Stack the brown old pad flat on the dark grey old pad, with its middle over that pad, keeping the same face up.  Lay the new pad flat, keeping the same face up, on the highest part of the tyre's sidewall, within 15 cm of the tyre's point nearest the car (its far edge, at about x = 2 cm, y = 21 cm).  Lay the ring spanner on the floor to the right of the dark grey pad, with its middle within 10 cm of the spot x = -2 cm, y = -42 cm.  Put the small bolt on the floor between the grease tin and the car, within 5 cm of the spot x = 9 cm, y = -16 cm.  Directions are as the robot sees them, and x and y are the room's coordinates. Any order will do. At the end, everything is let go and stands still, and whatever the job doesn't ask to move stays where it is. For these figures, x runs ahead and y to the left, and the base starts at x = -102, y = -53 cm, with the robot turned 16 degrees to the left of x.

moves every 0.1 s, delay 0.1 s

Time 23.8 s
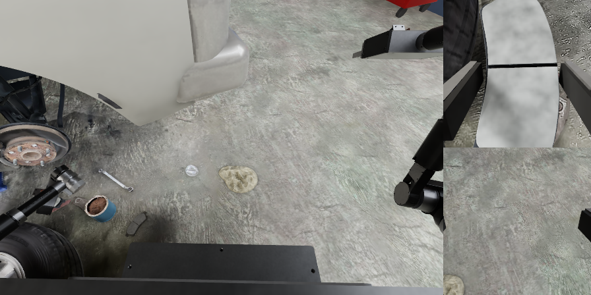C554 R607585393503565576600500497082e612617299 L321705335438579499499501600047e340630254 E500554

L510455504501509500490
L505474502501505501490
L500495501
hold
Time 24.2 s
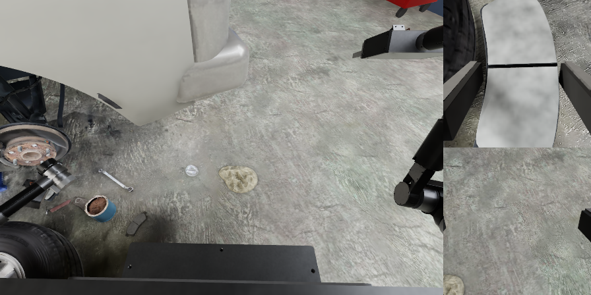C554 R607585393503565576600500497082e612617299 L324694336438578505507500600047e335626251 E500554

hold
hold
hold
L491503492499498500490e498500493
L468507471499495501490e495499473
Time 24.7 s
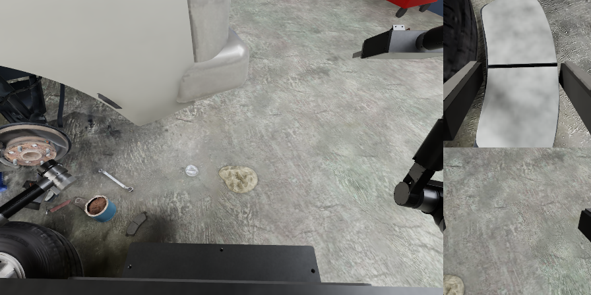C554 R607585393503565576600500497082e612617299 L322694336438579504506499600047e334626247 E500554

L443507448500491502490e491497452
L429504434499489504490e490492443
L432497437499491506490e491489448
L456496456499495504490e494491465
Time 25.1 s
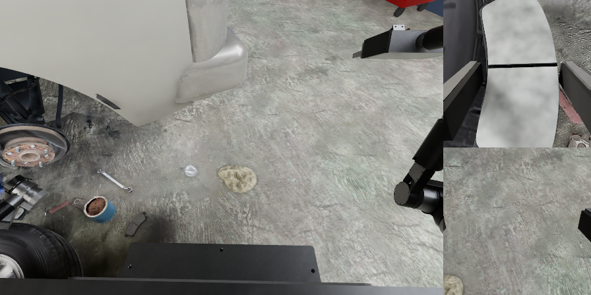C554 R609584392502565576600500498082e614616298 L297693310434575495492500600047e334622229 E500554

L481497481e498496486
L497500496
hold
hold
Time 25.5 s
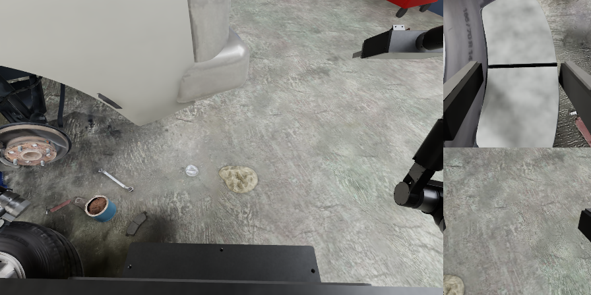C554 R607585393503565576600500497082e612617299 L290694308433574494491500600047e330622225 E500554

hold
L497503495500500499490
L495506491500500498490
L495506490500500498490
L495506491500499498490
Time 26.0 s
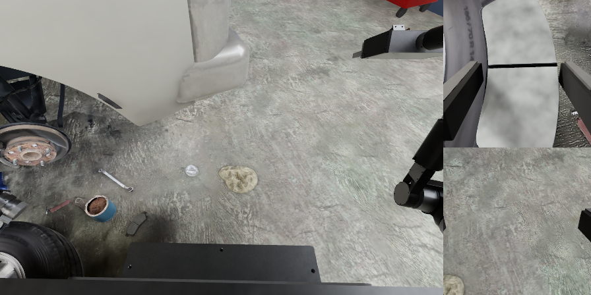C554 R607585393503565576600500497082e612617299 L289696306435576494491500600047e329621223 E500554

L494508491500499498490
L496509494
L498509495500500499490
L499508498
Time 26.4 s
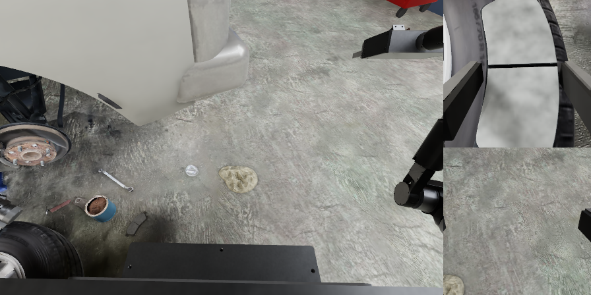C554 R607585393503565576600500497082e612617299 L287699303437577494491500600047e329621221 E500554

L500508499
L500507500
L500505500
L500503500500500500514
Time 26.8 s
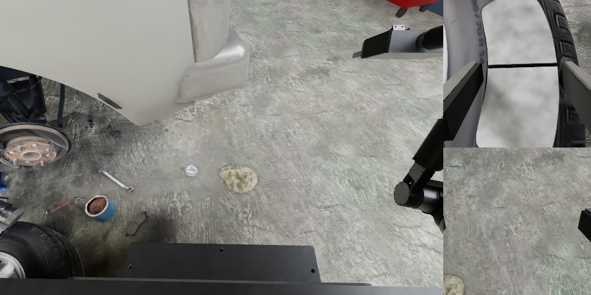C554 R607585393503565576600500497082e612617299 L287702302437577494491501600047e330621221 E500554

L500501500500500500513
L500500500500500500507
hold
hold
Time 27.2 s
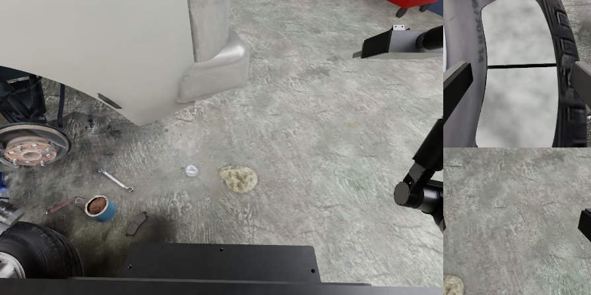C554 R607585393503565576600500497082e612617299 L287702302437577494491501600060e330621221 E500554

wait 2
L501490500
L500479500
L510472507499501506482
L521468513498501513482
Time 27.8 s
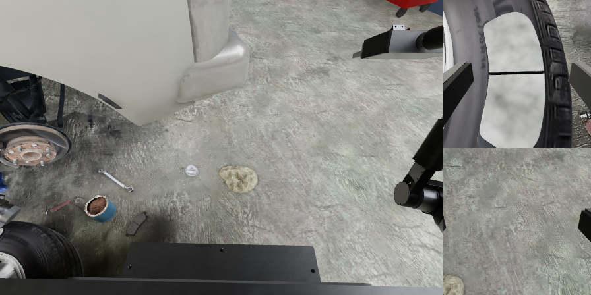C554 R607585393503565576600500497082e612617299 L287693303433574493490501600047e329621223 E500554

L526469518499502514495
L527470519499502513500
L527470518499502513500
L527470518499502514500
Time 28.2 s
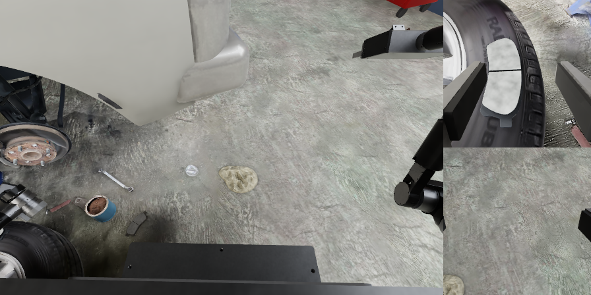C554 R607585393503565576600500497082e612617299 L299679310418558494493501600042e331624230 E500554

L516484511500501507500
L506499505
hold
hold
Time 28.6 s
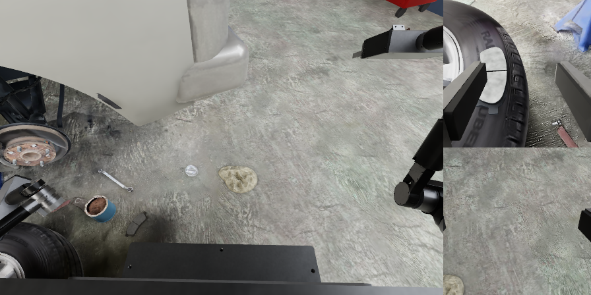C554 R607585393503565576600500497082e611617299 L303675313415553495494500600042e334627235 E500554

hold
L500504502499500499500e502502502
L502516510497502497500e506506507
L504532520495504493500e512510514
L509546530494506489500e518514521
